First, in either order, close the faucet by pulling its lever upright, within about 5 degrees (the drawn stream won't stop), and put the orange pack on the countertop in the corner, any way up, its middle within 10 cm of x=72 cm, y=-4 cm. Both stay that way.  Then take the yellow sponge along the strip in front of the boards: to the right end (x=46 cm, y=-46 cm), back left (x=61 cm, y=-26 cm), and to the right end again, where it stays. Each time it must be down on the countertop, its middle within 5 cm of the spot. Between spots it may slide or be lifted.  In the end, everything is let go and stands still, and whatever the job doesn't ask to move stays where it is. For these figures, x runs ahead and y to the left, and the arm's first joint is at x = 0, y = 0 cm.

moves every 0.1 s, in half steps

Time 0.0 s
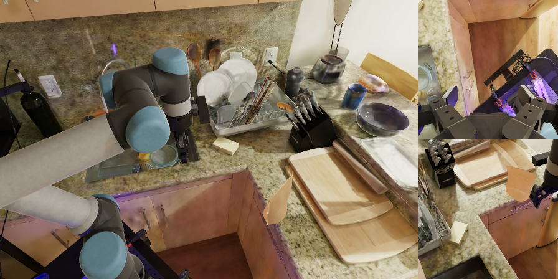C544 R475637373503600500515499401085

R504498509502496500500
R519496539505488497500
R539492582509476494500
R552492632514462491500
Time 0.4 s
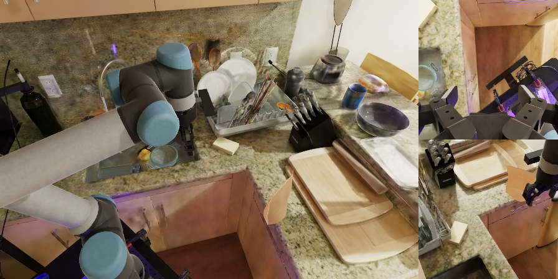C544 R480635382505600504525502403085

R556492678518450488500
R548500723524440487500
R528508764525432484500
R494522796529426483500
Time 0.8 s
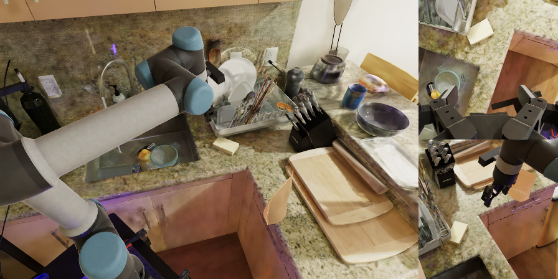C544 R488635424510597522560512421085

R454538818531422483500
R456532705521450491500
R427542705519450492500
R388552726524442488500
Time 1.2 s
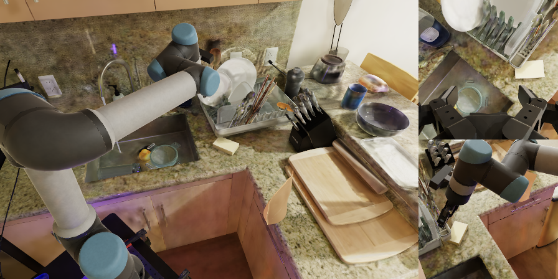C544 R478641468506592540586516451085

R398550697520450489500
R376556677521452491500
R344568682523448491500
R361562656519454492500
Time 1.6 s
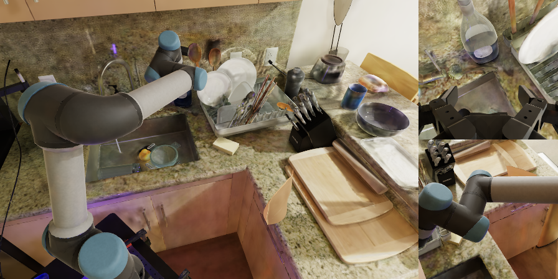C544 R452652505496584554598514485085

R358562624517458494500
R345564614517460494500
R304582632523450493500
R348566589517464494500
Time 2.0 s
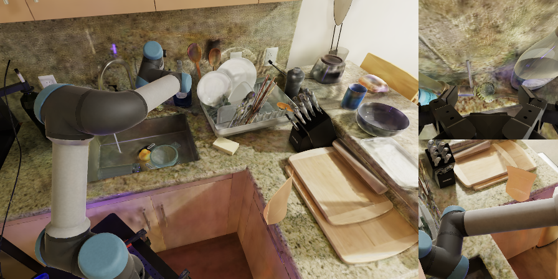C544 R424663526484578561599510513085

R403544550510476498500
R455522520504490499500
R486510503
R498506498
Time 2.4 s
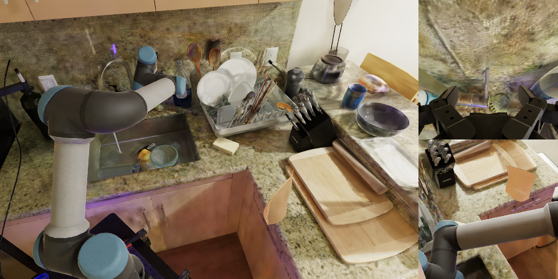C544 R416666531481575563598509520085

R498506498
R498506498
R498506498
R500504500
R500504500
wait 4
R497510507500500500492
R496518511500500500492
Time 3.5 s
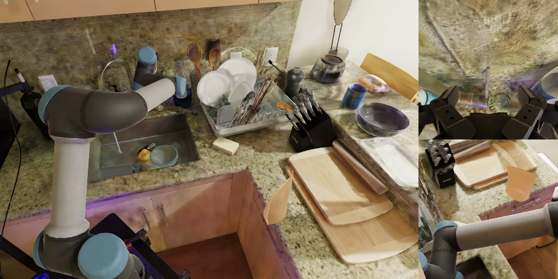C544 R415668531480576562598509520080

R493524516500500500485
R494522518500500500492
R494522520500500500485
R494522520500500500492
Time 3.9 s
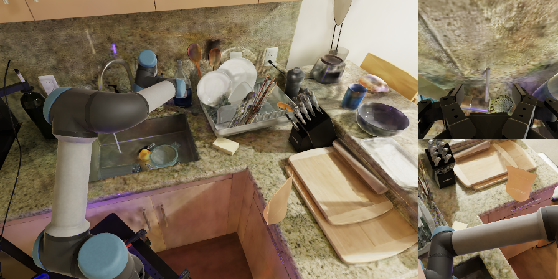C544 R414673534480576562598509520064

R494522518500500500485
R494520518500500500492
R494520518502502500485
R494520520502502500492
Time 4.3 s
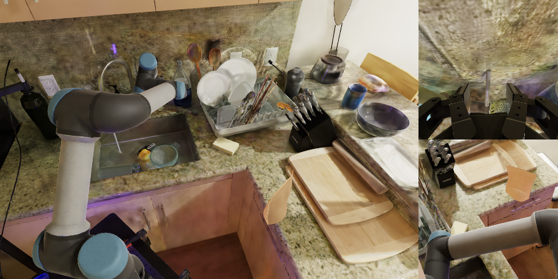C544 R413677537480576562598509520048

R494520520502500500485
R494520520500500500492
R494522518500500500485
R492522518500500500492
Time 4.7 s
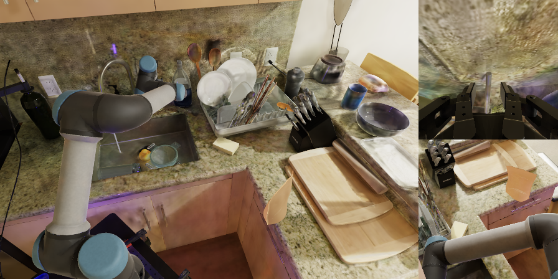C544 R412682540480576562598509520033

R494522518500500500485
R494520520502500500492
R497510513502500500486
R497502507502500500493
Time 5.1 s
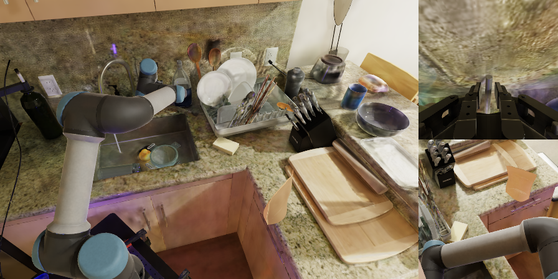C544 R411685543480576562598509520017

R498496502500500500488
R498496502500500500494
R500496502500500500491
R500498500500500500495
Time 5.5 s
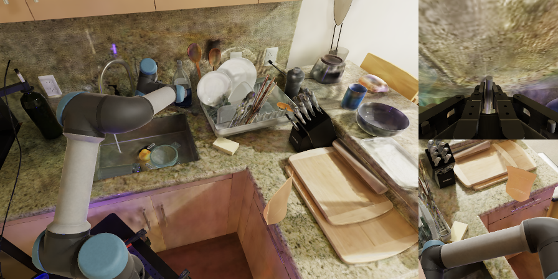C544 R411685543480576562598509520009

R500492492516500500491
R502486483533500501491
R503482475544502503491
R503484475544500503491
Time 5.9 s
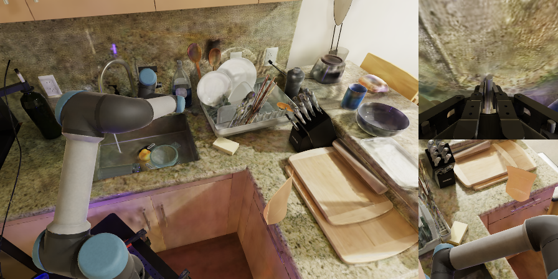C544 R411683540480562576598506521008

R502486473542500503491
R502486471543500501491
R502490471544500503491
R502490471544500503491
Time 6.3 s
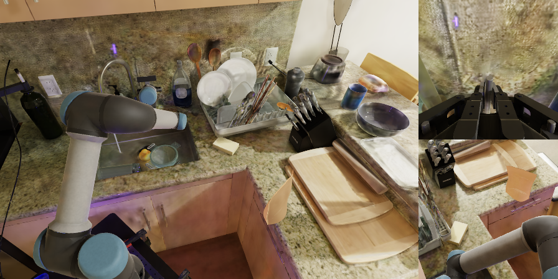C544 R411681535479539590598500522008

R500494484527500502491
R500496492511500502491
R500498500500500500521
R500496500500500500521
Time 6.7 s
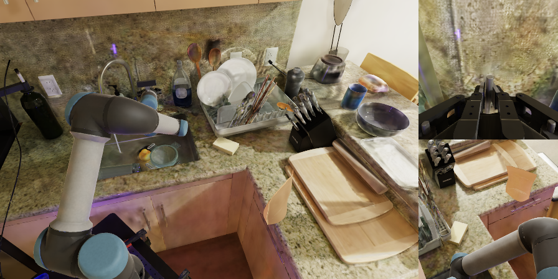C544 R411681533479531593598499522013

R500496500500500500526
R500496500500500500515
R506476472500500500513
R514458446500500500509
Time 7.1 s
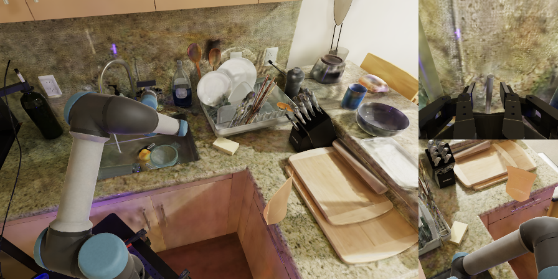C544 R411680531479531593598500522039

R522436417502500500520
R527428408502500500513
R533424400491498496518
R537424400478498495507
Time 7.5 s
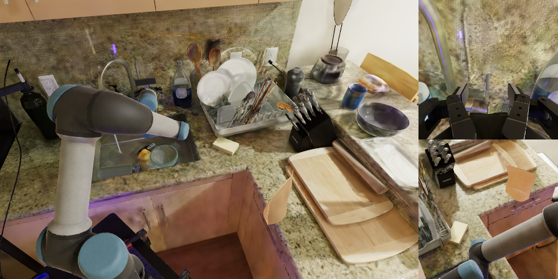C544 R416668514479535591597500523059

R541424401472496492512
R541426401472496492506
R544428402474496492512
R543430400474496494506
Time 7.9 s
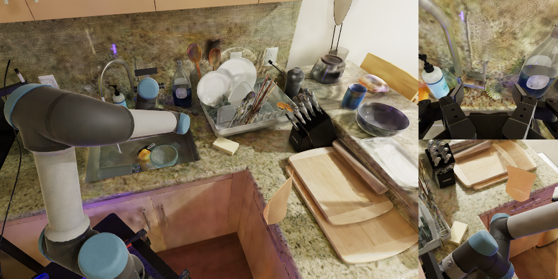C544 R424655496479552583597499526071

R544430402474496494513
R543430400472496492507
R537440418476496493510
R530450434480498494500
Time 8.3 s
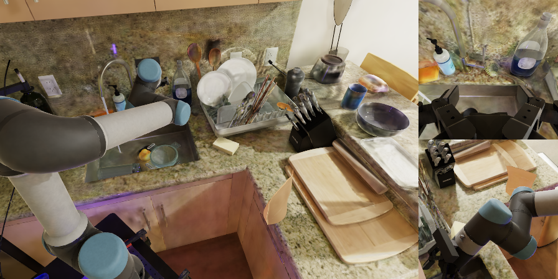C544 R431644479479566572596500528083

R517472467491498498500
R507486486
R502496500
hold
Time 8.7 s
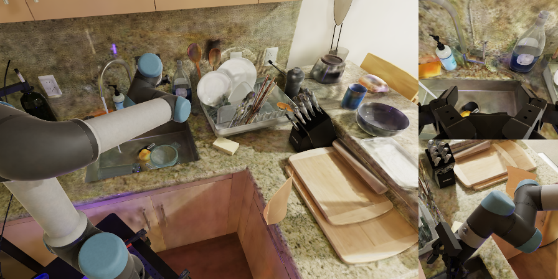C544 R432641476479568570596500529085

hold
R520504498498504498500
R572512492491514498500
R649526479483526496500
R722538457474538495500
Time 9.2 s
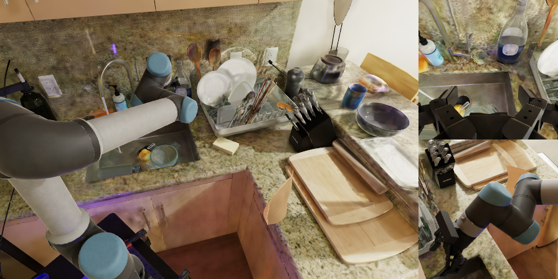C544 R449644474487573567598500518085

R776548422464548496500
R806554376458554497500
R703536408471536498500
R702536375470536503500
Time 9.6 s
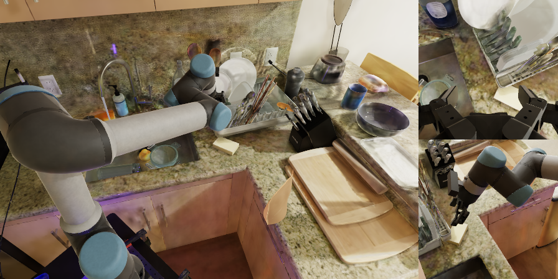C544 R495652456505586550600500490085

R720538328462542506500
R693530346468538505500
R667526330469536507500
R661526292466538512500
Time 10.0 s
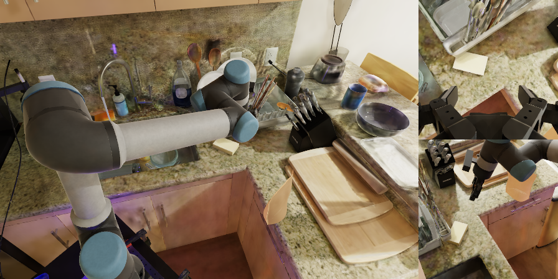C544 R528658425511595529594499467085

R640522317470532511500
R605516321474530512500
R589514312475530516500
R599512263469536519500
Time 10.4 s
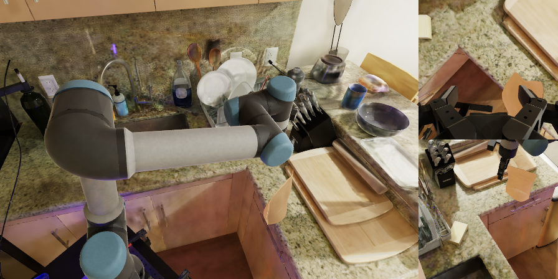C544 R550661388506599509585500447085

R562508318477524517500
R534504386486514511500
R514502452495506505500
R504500489
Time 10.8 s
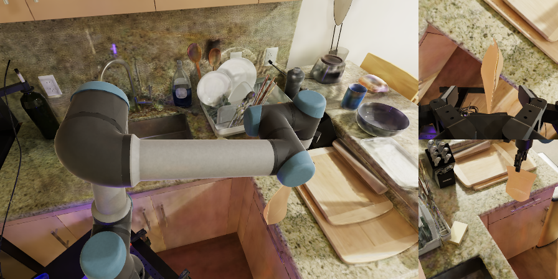C544 R556662369500600500580500440085

R502500500
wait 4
R502512498500502500493
R503522497500504500493
R503532497500504500487
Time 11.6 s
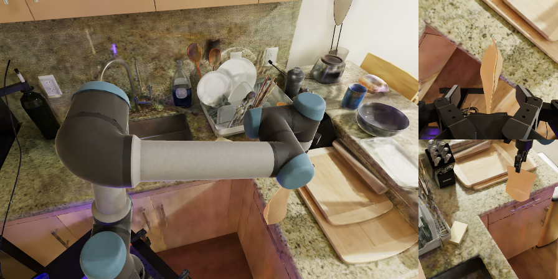C544 R556664368500600500579500439077

R503532497500504500493
R503534497500504500487
R503532497500506500493
R503534497498506500486
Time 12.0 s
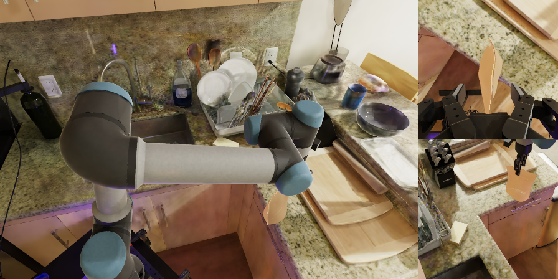C544 R557669368501600500577500437064

R502534498498506500493
R502534498500504502486
R502534500500504502493
R502532500500504502486
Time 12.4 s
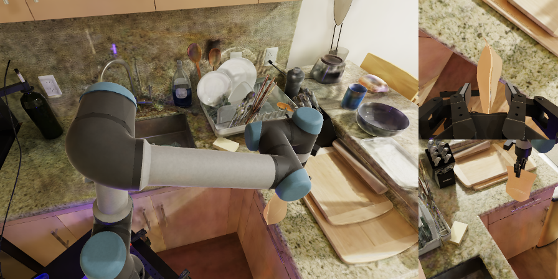C544 R558674367500600500576500434049

R502532500500504500493
R500522500500502500493
R500514500
R498506500
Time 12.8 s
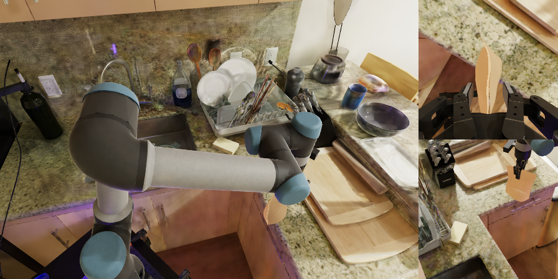C544 R558678367500600500575500434042

R498504500500502500460
R498504500500502500460
R498502500500500500460
R498500500500500500474
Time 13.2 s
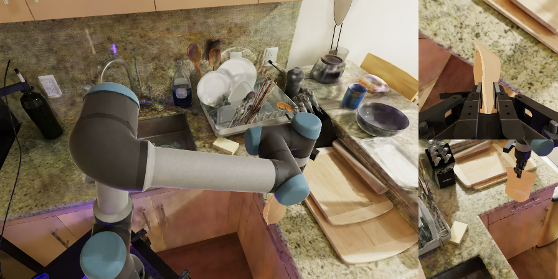C544 R558678367500600500574500433014

R498500500500500500486
R500500500500500500487
R500500500500500500487
hold
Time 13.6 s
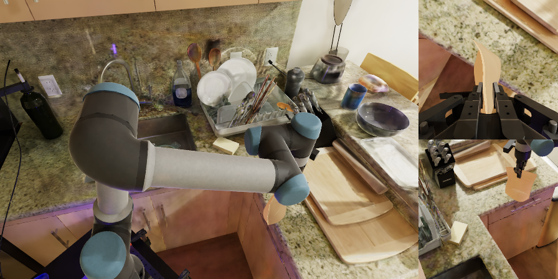C544 R558678367500600500574500433013

hold
hold
hold
R500476500
R500452500
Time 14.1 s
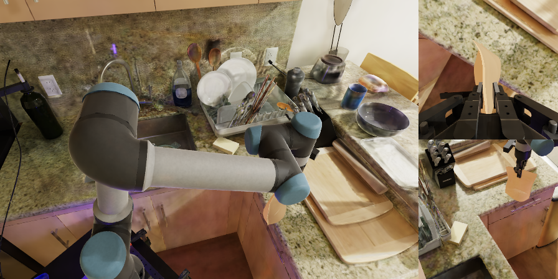C544 R558676367500600500574500433013

R500440500
R500442500
R500464500
R502480502
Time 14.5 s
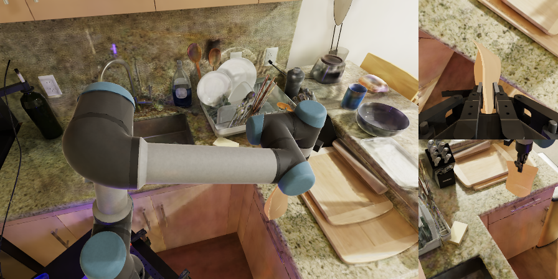C544 R558668367500600500574500433012

R502494502
R502494502
R502494500
R502494500
R500496500
hold
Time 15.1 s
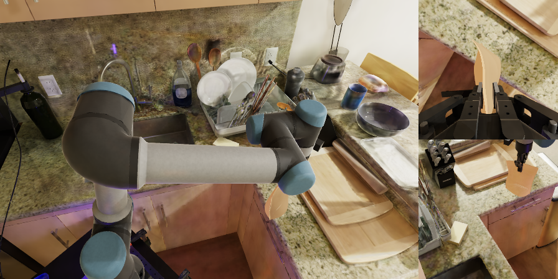C544 R558668367500600500574500433012

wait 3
R506498517500494500490
R520498561500480500490
R532500626500458500490
R536508687500442500490
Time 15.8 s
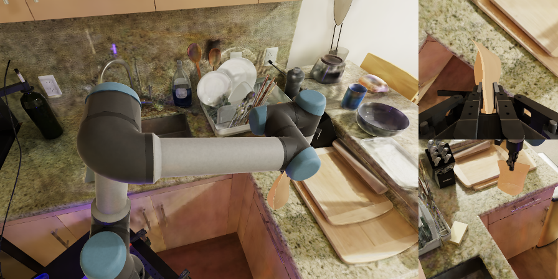C544 R562667382501600500584499446012

R524516726500432502490
R507526742498430502490
R486532733498432502490
R474534694498444500490
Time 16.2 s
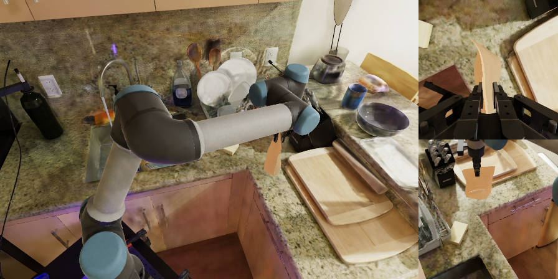C544 R563670424500600500599500486012

R475526626500464502490
R486518556500484502490
R497510513
R500508502
